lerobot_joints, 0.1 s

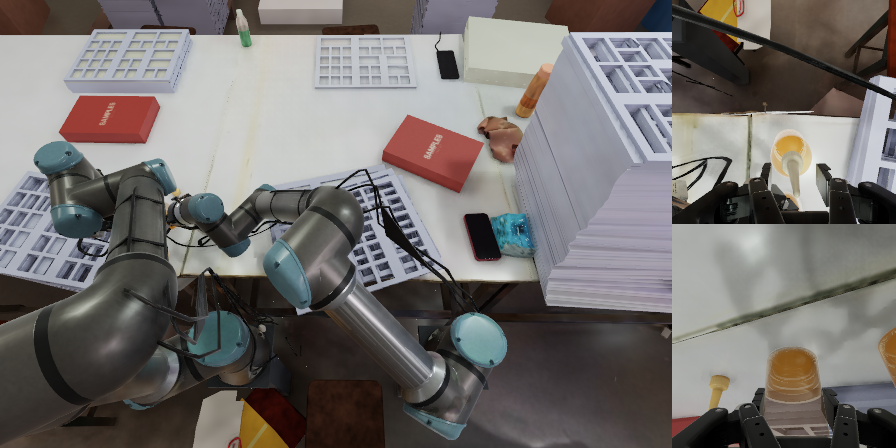R joints 144 -35 75 -179 -81 -8, 401 559 55, 31 70 -64, -91 41 0, 59. L joints 117 -100 124 -113 -90 27, 281 570 155, -1 0 -100, 0 100 0, 48. Camera -171 19 984, 51 1 -86, 1 -100 -1
{"right_j1.pos": 143.8, "right_j2.pos": -35.0, "right_j3.pos": 75.0, "right_j4.pos": -179.3, "right_j5.pos": -80.9, "right_j6.pos": -8.0, "right_grip.pos": 67, "left_j1.pos": 116.8, "left_j2.pos": -100.0, "left_j3.pos": 123.9, "left_j4.pos": -113.5, "left_j5.pos": -90.0, "left_j6.pos": 26.9, "left_grip.pos": 54}

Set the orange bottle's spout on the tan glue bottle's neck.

{"right_j1.pos": 143.8, "right_j2.pos": -35.0, "right_j3.pos": 75.0, "right_j4.pos": -179.3, "right_j5.pos": -80.9, "right_j6.pos": -8.0, "right_grip.pos": 23, "left_j1.pos": 116.8, "left_j2.pos": -101.5, "left_j3.pos": 121.1, "left_j4.pos": -109.2, "left_j5.pos": -90.0, "left_j6.pos": 26.9, "left_grip.pos": 55}
